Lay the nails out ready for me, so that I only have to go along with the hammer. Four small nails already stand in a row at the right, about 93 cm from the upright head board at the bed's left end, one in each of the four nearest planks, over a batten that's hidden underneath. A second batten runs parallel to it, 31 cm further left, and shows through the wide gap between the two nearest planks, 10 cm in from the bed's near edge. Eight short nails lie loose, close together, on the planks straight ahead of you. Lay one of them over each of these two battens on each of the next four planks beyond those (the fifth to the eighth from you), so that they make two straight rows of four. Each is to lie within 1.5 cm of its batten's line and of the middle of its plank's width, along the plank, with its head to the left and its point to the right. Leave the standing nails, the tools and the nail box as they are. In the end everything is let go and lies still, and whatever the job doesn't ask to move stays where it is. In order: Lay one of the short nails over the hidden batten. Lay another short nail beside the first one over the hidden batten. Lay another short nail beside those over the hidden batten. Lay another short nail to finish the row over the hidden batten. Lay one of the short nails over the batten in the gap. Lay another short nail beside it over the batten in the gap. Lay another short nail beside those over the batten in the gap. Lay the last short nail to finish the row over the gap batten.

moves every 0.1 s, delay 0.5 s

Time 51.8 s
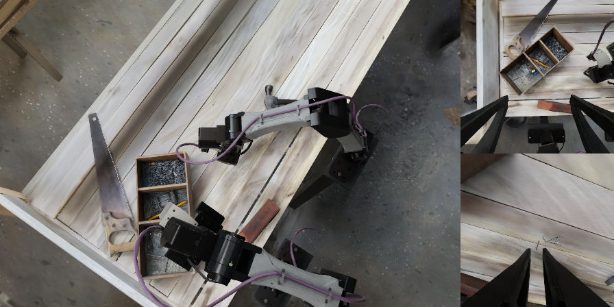C574 R500784326491600500527502596017 L475718262460588526555500584090

R506505499499508497500
R505504500499507498500
R505504500500505498500
R505503500500503498500
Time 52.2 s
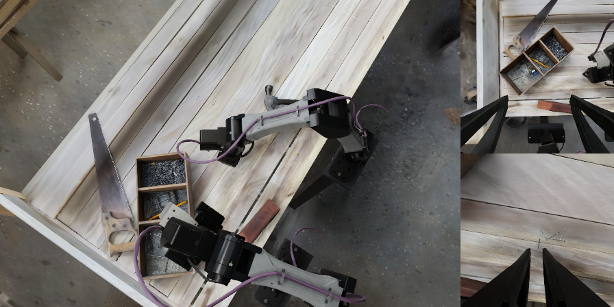C574 R501785325493600500539503592017 L475718262460588526555500584090

R505501500
R505500500
R504498500
R504498500
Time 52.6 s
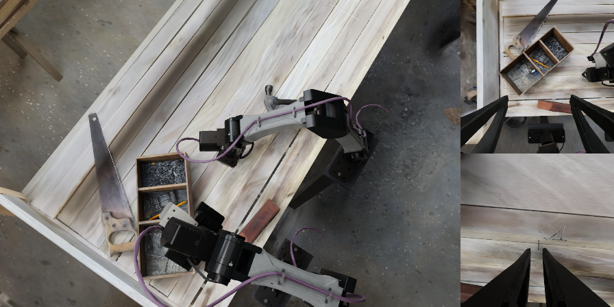C574 R502788325496600500547502588017 L475718262460588526555500584090

R504498500
R504498500
R504498500
R504498500
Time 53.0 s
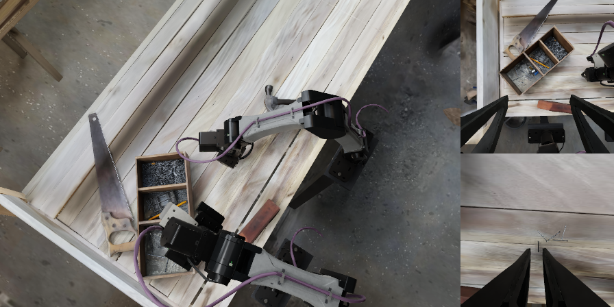C574 R502789325497600500548502587017 L475718262460588526555500584090

R504497500
R504497500
R504498500
R504498500
R504497500
R503497500
R503497500
R505503500500500498500
R507510500500500496500
R509514500500500495500
R509516500500500494500
R509512500500499495500
R508510500500499496500
R508511500500499495500
R510514500500499494500
R510514500500499494483
R510514500500499495483
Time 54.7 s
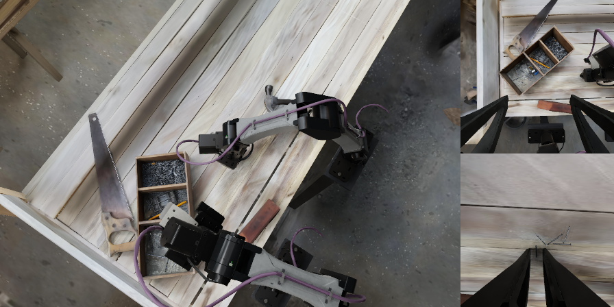C574 R504794325501600500549500587017 L475718262460588526555500584090

R510514501501500495495
R511514501501500494500
R512514501500500494500
R511514501500499494500
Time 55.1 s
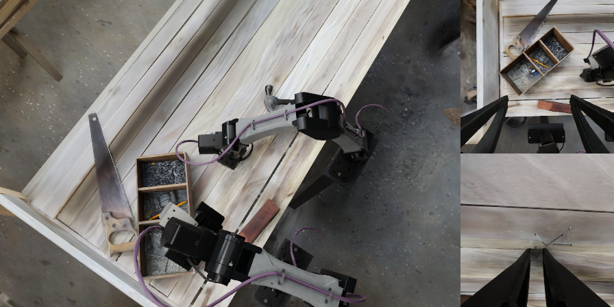C574 R504794325501600500549499587011 L475718262460588526555500584090

R504496500500499500500
R498478500500499506500
R493462500500499510500
R489447500500499515500
R488449500500499514500
R493461500500499510500
R499482500500499504500
R502494501500499501500
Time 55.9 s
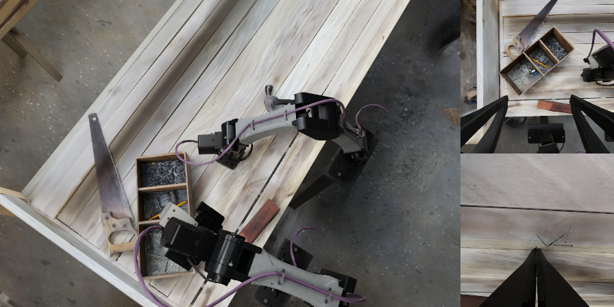C574 R504793325501600500549500587000 L475718262460588526555500584090

R503497501500499500500
R504500501500499499500
R505503500500500497500
R506506501501500497500
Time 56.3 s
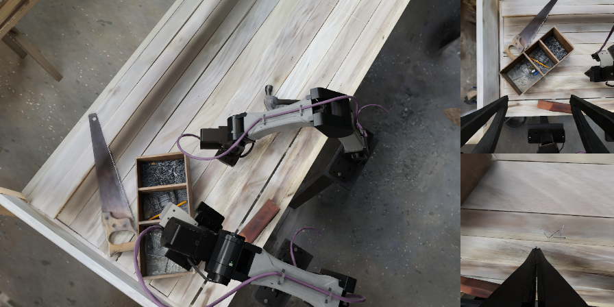C574 R500783325490600499548505587000 L475718262460588526555500584090

R506506501501499497500
R505502501
R504499501
R504499500
R504498501
R504499501
R504498501
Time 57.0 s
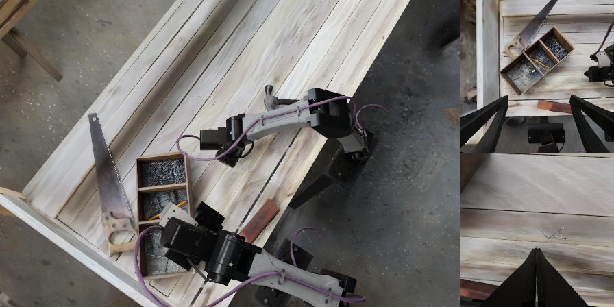C574 R501785325492600499549504587000 L475718262460588526555500584090

R504498501
R504499501
R504499501
R504498501
R504499501
R504499501
R504498501
R492491507501494503500
R481484514503489507500
R480483514503490507500
R473480520504487509500
R469480526506485510500
R469482526506484510500
R467485530508482510500
R465489533510481509500
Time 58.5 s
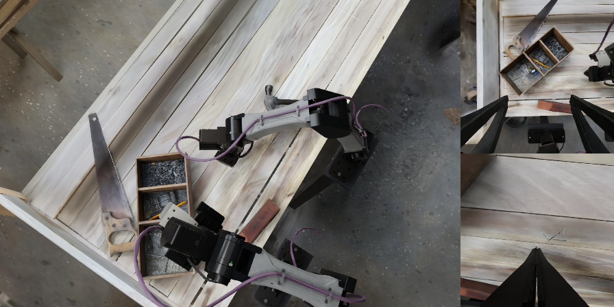C574 R498783326489599499543505590000 L475718262460588526555500584090

R470492529509483507500
R470492532510482507500
R470491534511481508500
R472490530510483508500
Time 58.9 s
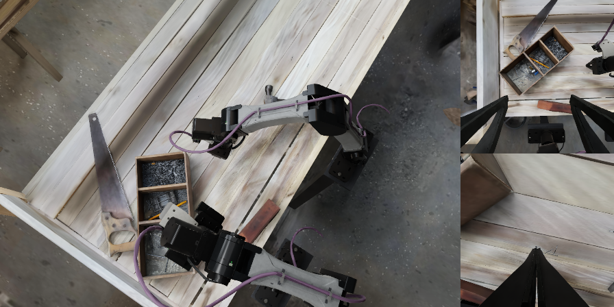C574 R491780332482598501533505594000 L475718262460588526555500584090

R471490534512483508500
R470490537513481507500
R473490533512484507500
R474490537513483507500
